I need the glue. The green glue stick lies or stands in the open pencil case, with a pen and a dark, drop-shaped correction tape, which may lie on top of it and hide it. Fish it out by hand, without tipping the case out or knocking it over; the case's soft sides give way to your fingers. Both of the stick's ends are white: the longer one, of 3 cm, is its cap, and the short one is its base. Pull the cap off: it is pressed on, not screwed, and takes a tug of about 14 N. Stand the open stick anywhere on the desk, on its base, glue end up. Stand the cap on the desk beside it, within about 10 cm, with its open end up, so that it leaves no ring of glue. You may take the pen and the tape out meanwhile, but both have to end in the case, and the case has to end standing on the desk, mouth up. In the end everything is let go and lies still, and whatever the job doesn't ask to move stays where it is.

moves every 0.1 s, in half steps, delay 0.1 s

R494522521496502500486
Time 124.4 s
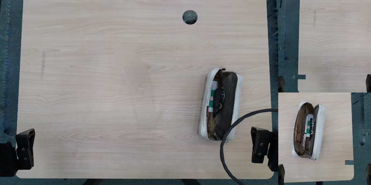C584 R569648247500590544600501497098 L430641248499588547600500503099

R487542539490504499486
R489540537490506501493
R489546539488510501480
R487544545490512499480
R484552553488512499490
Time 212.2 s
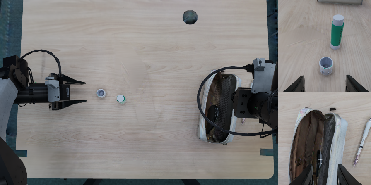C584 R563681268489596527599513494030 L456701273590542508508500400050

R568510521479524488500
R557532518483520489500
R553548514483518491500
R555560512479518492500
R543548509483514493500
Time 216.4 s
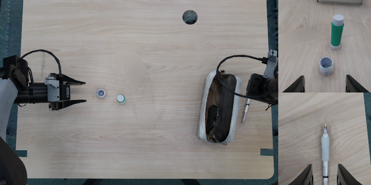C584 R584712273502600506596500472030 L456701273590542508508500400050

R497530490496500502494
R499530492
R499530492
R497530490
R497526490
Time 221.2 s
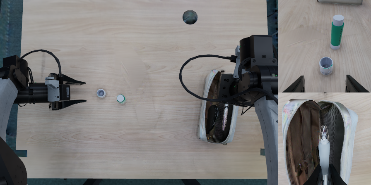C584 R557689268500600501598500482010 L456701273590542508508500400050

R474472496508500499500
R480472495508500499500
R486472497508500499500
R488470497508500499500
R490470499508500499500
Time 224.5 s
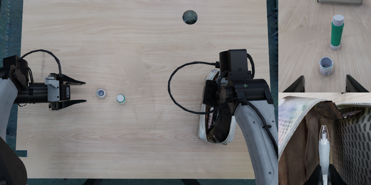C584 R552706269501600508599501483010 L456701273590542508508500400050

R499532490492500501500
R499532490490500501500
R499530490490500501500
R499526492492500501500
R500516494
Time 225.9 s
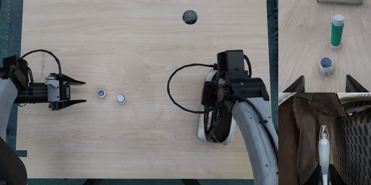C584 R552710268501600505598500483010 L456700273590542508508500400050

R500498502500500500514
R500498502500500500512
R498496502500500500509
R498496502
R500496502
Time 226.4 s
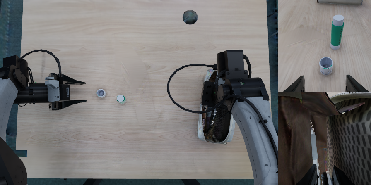C584 R552710268501600504598500483021 L456700273590542508508500400050

R500496502
R500480504
R503466508
R505438516
R506416524510500499500
R503396520514500499500
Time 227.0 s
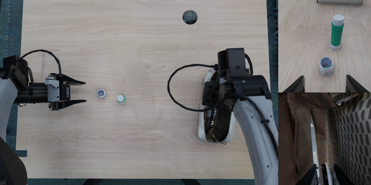C584 R552706267501600501598499483021 L456700273590542508508500400050

R503380512516498499500
R503362510518498501500
R505348510524500500500
R503382514524500500500
R503424512522498500500
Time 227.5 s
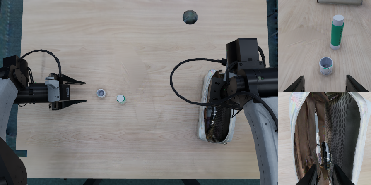C584 R552686267501600502598500483021 L456700273590542508508500400050

R503456508514498499500
R502466504512498499500
R502466506512500499500
R504466506512500499500
R504466506512500499500
R502472504510498499500
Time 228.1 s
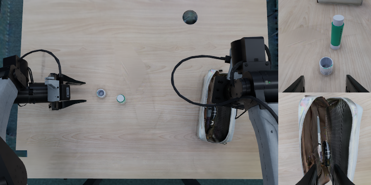C584 R552683268501600505598500483021 L456700273590542508508500400050

R502484502
R504496500
R502504500
R502504500
hold
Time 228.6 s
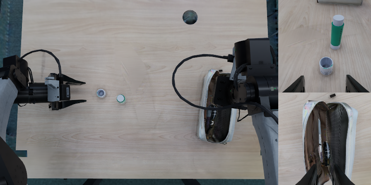C584 R552680268501600509599501483021 L456700273590542508508500400050

hold
hold
hold
hold
hold
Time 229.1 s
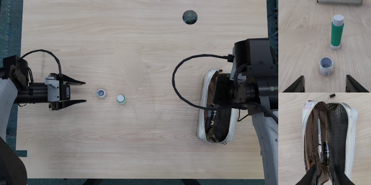C584 R552680268501600509599501484021 L456700273590542508508500400050

hold
hold
hold
hold
hold
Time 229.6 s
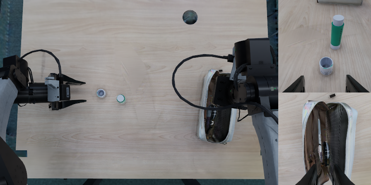C584 R552680268501600509599501484021 L456700273590542508508500400050

done
